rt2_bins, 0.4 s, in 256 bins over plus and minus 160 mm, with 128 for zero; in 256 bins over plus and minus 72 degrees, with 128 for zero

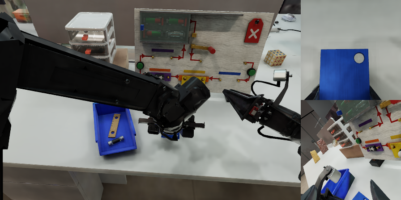R 343 -156 180, 66 75 5, 66 -55 -51, 59. L 333 -15 47, 54 -8 -84, -10 -99 3, 52. Camera -30 33 483, 74 3 -67, 5 -100 1

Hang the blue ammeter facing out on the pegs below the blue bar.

0 128 128 128 128 128 128 80 130 133 150 102 139 131 138
